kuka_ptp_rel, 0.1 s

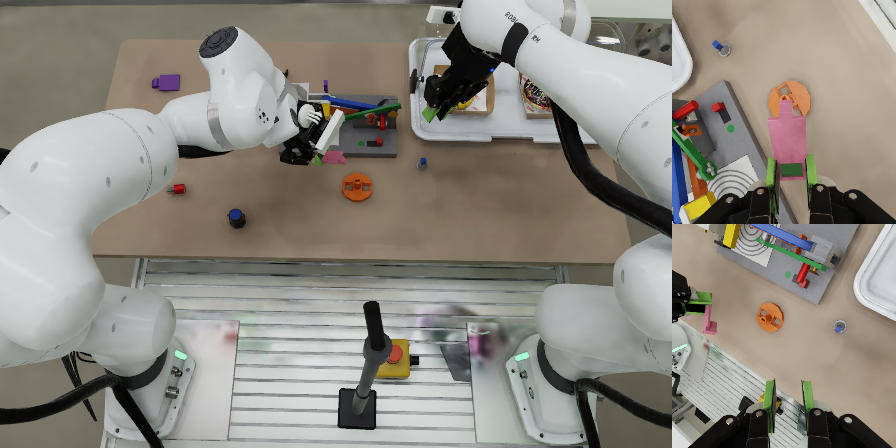R joints -9 -19 27 -126 34 105 -17, 399 -149 231, -15 36 -92, 40 -83 -39, 27. L joints -6 -18 -28 -142 -43 137 114, 370 71 129, 0 -41 -91, -89 42 -19, 27. Camera -208 25 1051, 42 1 -91, 2 -100 0

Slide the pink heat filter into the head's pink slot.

R: PTP_REL {A1 0.94, A2 -0.56, A3 -0.48, A4 -0.71, A5 1.74, A6 1.11, A7 -4.02}
R: GRIP(27.8)
L: PTP_REL {A1 -0.45, A2 0.54, A3 0.61, A4 0.87, A5 -2.30, A6 -0.24, A7 -0.10}
L: GRIP(0.0)
